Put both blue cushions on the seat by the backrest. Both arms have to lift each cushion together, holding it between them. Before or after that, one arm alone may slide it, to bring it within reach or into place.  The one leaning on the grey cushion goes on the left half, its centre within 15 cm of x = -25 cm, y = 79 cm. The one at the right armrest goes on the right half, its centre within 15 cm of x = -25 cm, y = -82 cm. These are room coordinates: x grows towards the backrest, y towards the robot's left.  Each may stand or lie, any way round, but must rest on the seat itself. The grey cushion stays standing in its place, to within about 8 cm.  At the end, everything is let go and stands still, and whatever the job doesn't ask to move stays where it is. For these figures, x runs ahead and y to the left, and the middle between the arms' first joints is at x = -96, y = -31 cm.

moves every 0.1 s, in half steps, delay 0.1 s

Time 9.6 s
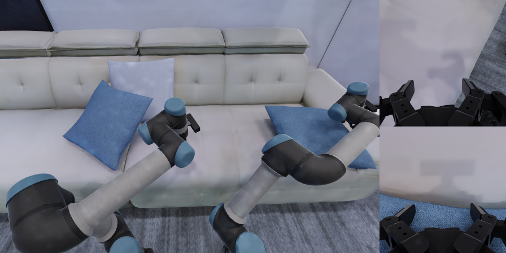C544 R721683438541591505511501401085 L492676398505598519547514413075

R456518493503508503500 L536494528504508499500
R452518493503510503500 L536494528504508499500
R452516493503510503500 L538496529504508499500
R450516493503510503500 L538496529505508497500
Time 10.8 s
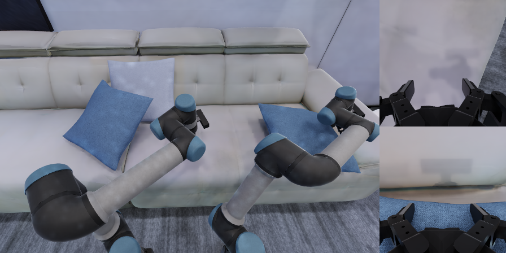C544 R706688435538592504500504400085 L503676407508597523539518410075

R444506500499506502500 L532498527504508499500
R444506500499506502500 L532498527504508499500
R442506501499506502500 L532498527504508499500
R442506501499506502500 L534498528504508499500
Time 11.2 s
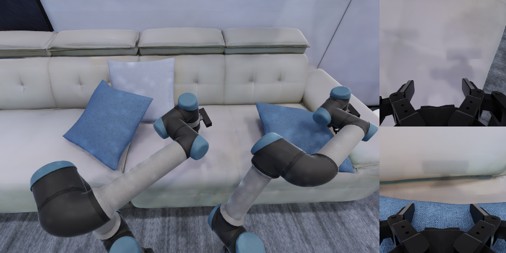C544 R701688435538592503498504400085 L507676411509597524536520409075

R442504501499506502500 L534498528504508499500
R442504501499506502500 L534498528504508499500
R444504502 L532498527504506499500
R442504501499506502500 L532498527504506499500
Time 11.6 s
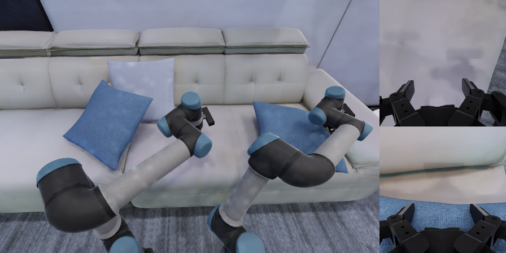C544 R695688435538592502495504400085 L510676414510596526534521408075

R442504501 L532498527504506499500
R442504501500506500500 L534498528504508499500
R442504499500506500500 L534498528505508497500
R442504499500506500500 L533498530505508497500
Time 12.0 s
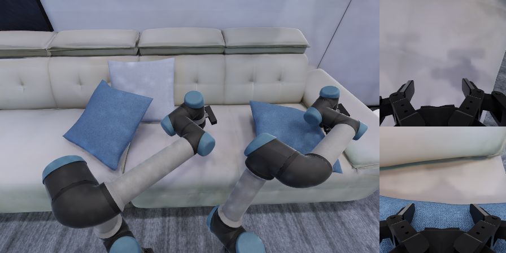C544 R689688435538592501492504400085 L514676417511596527531522408075

R442504499499506502500 L533498530505508497500
R444504500 L532498527504508499500
R456498501502504507495 L533498530504508499495
R471492501506502510495 L535498532504508499495
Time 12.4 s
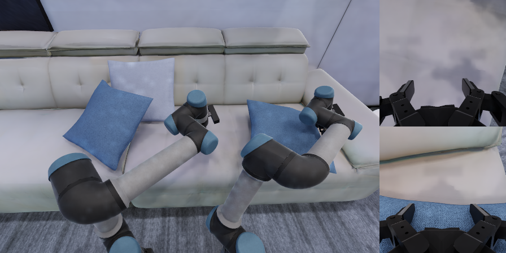C544 R683688434538592500490504401085 L518676420513595528528524407075

R483486502509500515495 L536498535504508499495
R493482502512498516490 L538498535505508497490
R499478502512498518500 L538500537507510498500
R502478501512498516500 L533500532505508497500
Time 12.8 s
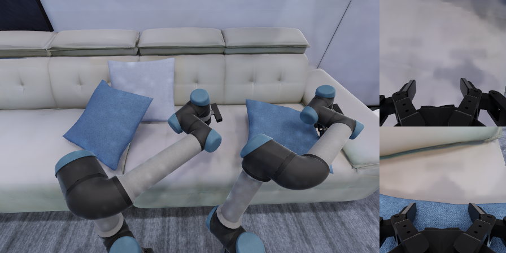C544 R681687434534594503489507401080 L522676424514595529525525407070

R504476501512498516500 L532500533504508499500
R506476502512498516500 L532500533504508499500
R508476502512498516500 L534498536504508499500
R508478502514498518500 L536498536504508499500
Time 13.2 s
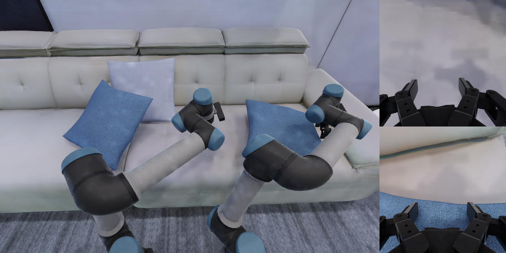C544 R681685435527596508489511401075 L526676427516594530522527406065

R510478503514498518500 L536498536507508498500
R508480502512498516500 L532500533504508499500
R510484503512498516500 L532500533505508497500
R511488505512498516500 L532500533504508499500
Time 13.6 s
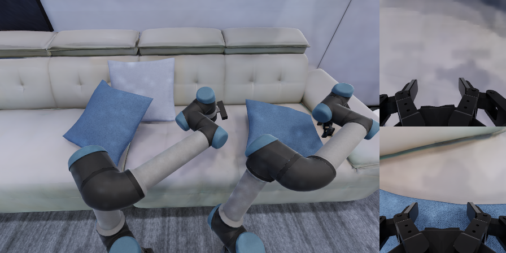C544 R682683435520597513489516402075 L530676431517593532519529406065

R512490507512498516500 L534500536504508499500
R512492507512498518500 L536500536504508499500
R514494510514498518500 L535500538507508498500
R512494507512498516500 L532500533505508497500
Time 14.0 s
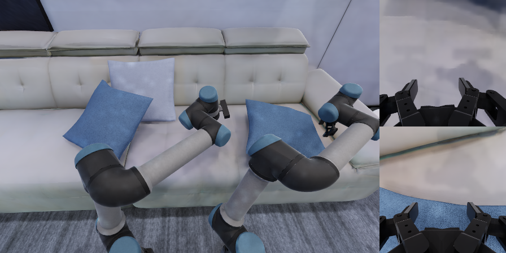C544 R684682435514597518489520403075 L534676435519593533516530406065

R512498509512498516491 L532498533505508497500
R513500512512498516491 L532498533504508499500
R513502512512498516491 L534498536504508499500
R515504514512498518490 L534500536504508499500
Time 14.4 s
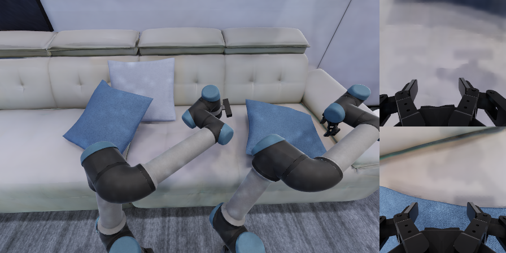C544 R685682436507597523488524404072 L538676439520592534512532406065

R515506514514498518500 L535500538504508499500
R513504514512498516500 L532500533504508499500
R515508514512498516495 L532500533505508497500
R515510514512498516500 L532500533505508497500
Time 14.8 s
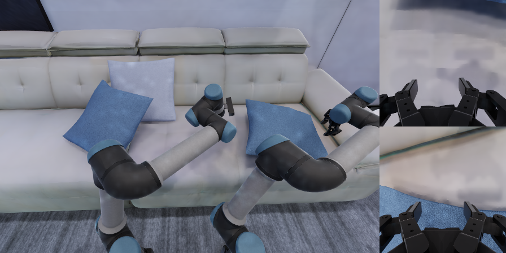C544 R687682438500596528487528405065 L542677443522591535509533406065

R516512517512498516500 L534500536507508498500
R516514517512498518490 L533500538507508498500
R518514519514498518500 L535500538506508500500
R514512516512498516500 L532500535504508499500
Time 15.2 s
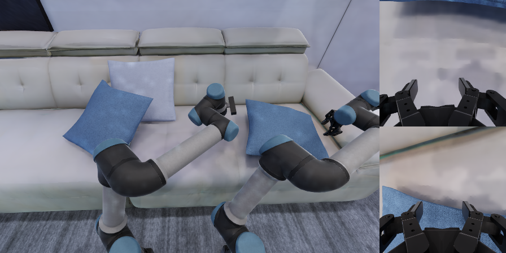C544 R689684440494594533486532406061 L546677446524590536506535407065

R516514517512498516495 L532500533504508499500
R516514517512498516500 L532500533504508499500
R516516517512498516500 L532500535504508499500
R516516519512498516500 L532500535504508499500
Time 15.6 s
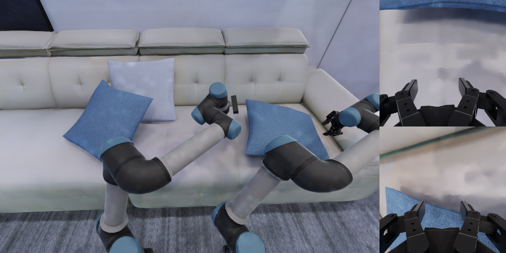C544 R691686442487592538484536408056 L550677450525590537503537407065

R514514516510498515500 L531500533504508499500
R514514516510498515500 L529500531504508499500
R513512514509498513500 L524500527504506499500
R511510513510498511495 L522500525502506499495
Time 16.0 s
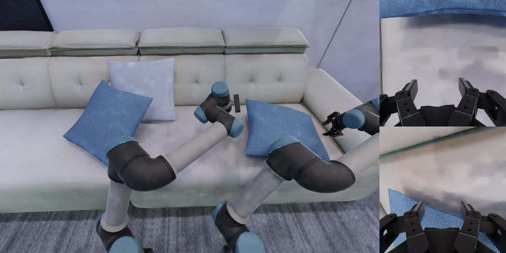C544 R693688444481589542483539409056 L554677454527589537500539408065

R510508511508498510495 L519500524502504499495
R510508511508498510495 L517500521502504499495
R508508510506498508490 L517500521
R508506510506500508500 L516500519502504499500
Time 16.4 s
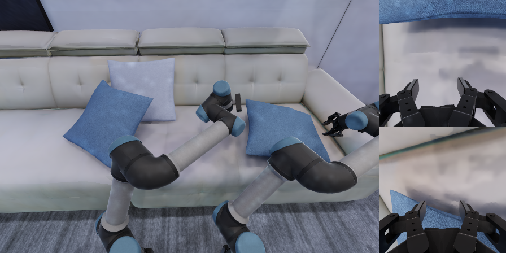C544 R694689445477587544482541411052 L557677456528588538498540408060

R508506508506500508500 L514500518
R506504508504500507500 L512500516
R506504508505500505504 L510500515
R505504505505500505505 L511500513502502499500
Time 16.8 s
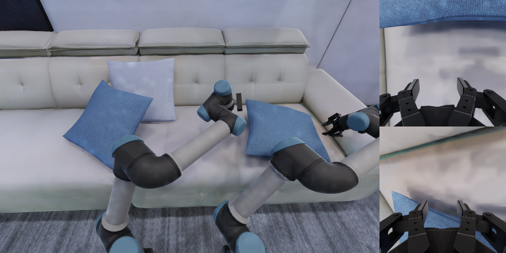C544 R695690446474585546480542412046 L559677458529588538497540409060

R505504505503500505505 L509500513
R505504505503500505505 L507500512
R503502505 L508500510
R503502505503498503500 L506500510502502499500
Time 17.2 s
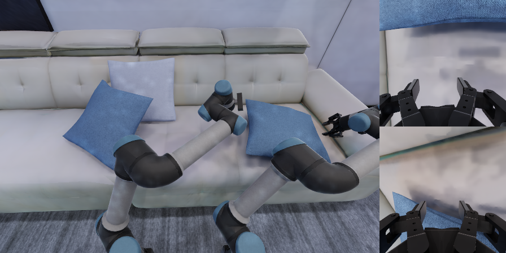C544 R696691447473584547480543412051 L560677459529588538496541409060

R503502505 L506500510
R503502505503498503500 L506500510
R503502505 L506500510
R503500503503500505500 L506498510
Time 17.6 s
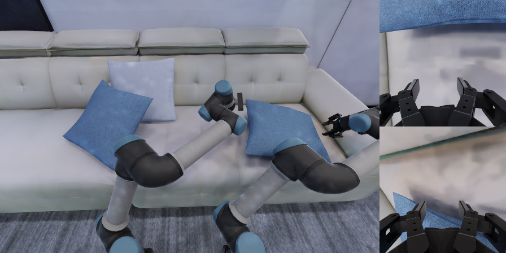C544 R696692447471583548480544412051 L561677460530587539496542409060

R503500503 L506498510500502500500
R503500503 L506498510
R503502503 L506500510
R503502505503500503500 L506500510
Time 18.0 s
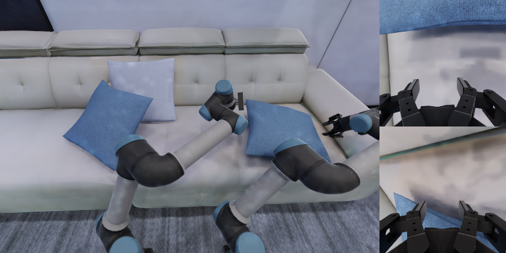C544 R697692448470582549479544413051 L561677460530587539495542409060

R501502502 L504502509
L502502507
L500502506
L499500504
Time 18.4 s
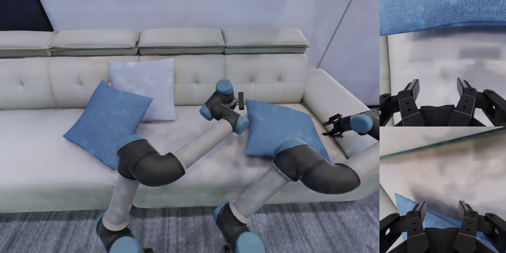C544 R697692448470581550479545413051 L562677461530587538495542409060

hold
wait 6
R497508495 L507510498502502501500
R495516488500502500500 L514520495502504501500
R493524481500504500500 L520530495502506501500
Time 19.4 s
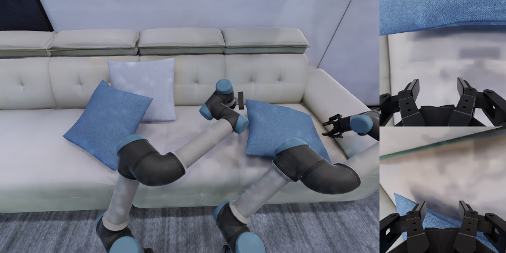C544 R697693448469581550478545413051 L562677462530587538495542409060

R490526477500506500500 L527538493500506500500
R489526472500506500500 L531542492500508500500
R492520477 L527534491500506500500
R492520477501506498500 L527536491500506500500
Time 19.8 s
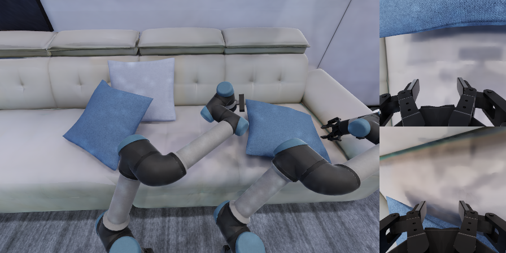C544 R696697445469581550477545414051 L564681461531587538493542410060

R492520477501506498500 L527536491500506500500
R490522477501506498500 L530540489500506500500
R490522475501506498500 L530540489500506500500
R492520477 L527536491500506500500
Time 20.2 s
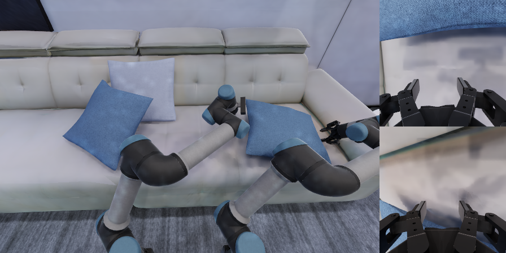C544 R694700443470581551475545414051 L567685461532587538491542410060

R489516480 L527534491
R488512484501504498500 L527530491
R487510486 L530528489500504500500
R487508488 L530526489
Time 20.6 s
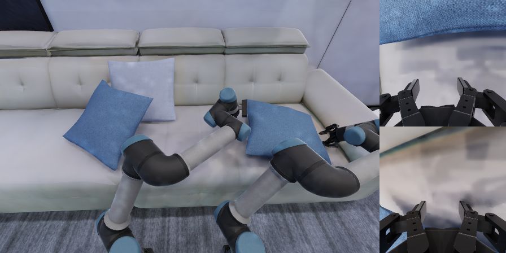C544 R693704440471581551473544415051 L570688460533587537489542410060

R486506490501504498500 L527524491
R488504491 L523522492500504500500
R487500494 L523518492
R486498496 L523514492
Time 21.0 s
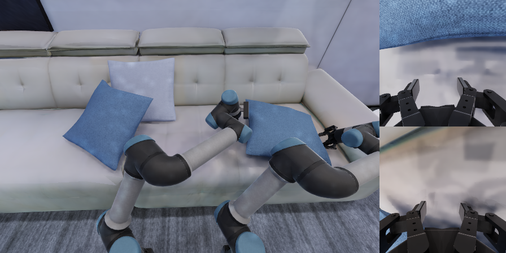C544 R691705439472581551472544415051 L572691460533587537489542410060

R485494500 L523512492
R485494502 L523510492
R487492503 L520508493
R486492505 L520506495
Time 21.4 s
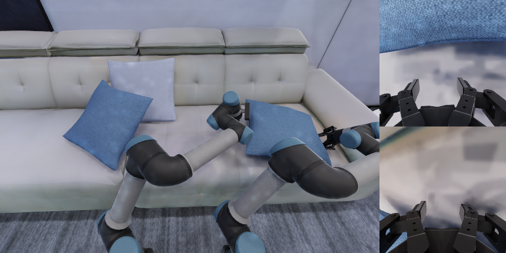C544 R690706438472581552471544415051 L574692459533587536488542410060

R486492505 L518504494
R488492505 L518504494
R489492503 L516502494
R491492504 L514502495
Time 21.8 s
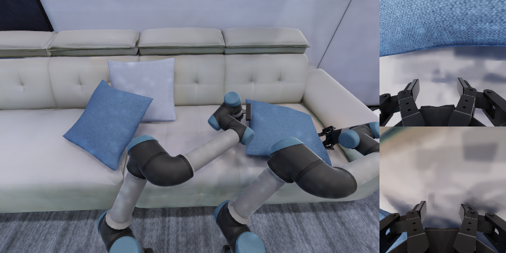C544 R689706439472581552471544415051 L576693459533587536488542410060

R491492504 L514502495
R491492504 L514502495
R488492505 L514502495
R488492505 L514500495
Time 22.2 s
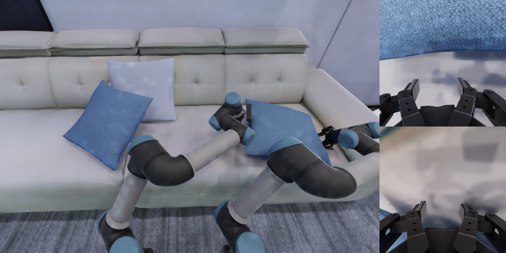C544 R688706439472581552471544415051 L577693459533587536488542410060

R488492505 L514500495
R488490505 L514500495
R488490505 L514502493
R488490505 L516502494
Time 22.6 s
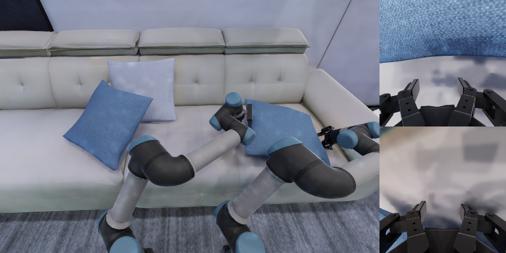C544 R687706439472581552471544415051 L577694459533587537488542410060

R488492505 L517502492
R488492505 L517502492
R490492506 L515502490
R490492508 L515502490
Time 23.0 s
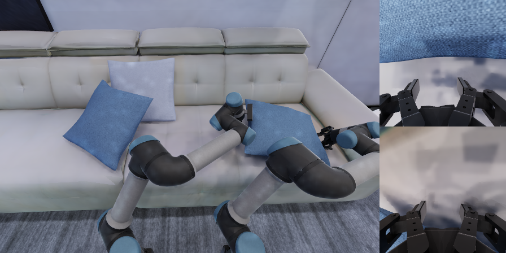C544 R687706439473581552471544415051 L578694459533587537488543410060

R490490508 L515502490
R490490508 L515502490
R490490508 L515502490
R490490508 L514502487
R490492508 L514502487
R490492508 L514502487
R488482513 L513494491
R484474521 L512486495
R482464528501496498500 L508476500
R479456534 L505468505498500499500
R477448541 L504460509
